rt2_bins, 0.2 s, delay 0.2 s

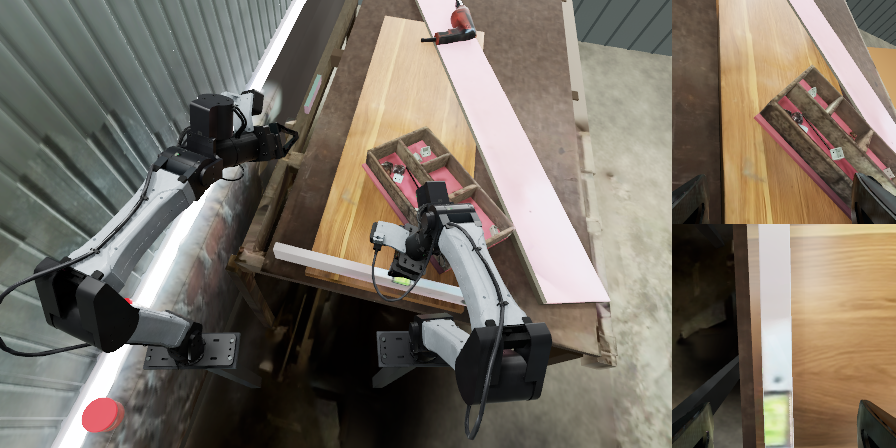R 178 -204 163, 9 33 -94, 96 -27 0, 67. L 383 53 350, 66 -60 -45, -36 -78 52, 67. Camera -145 -45 922, 48 -2 -87, -1 -100 2

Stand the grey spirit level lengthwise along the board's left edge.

0 126 128 116 128 130 128 79 128 128 128 128 128 128 79
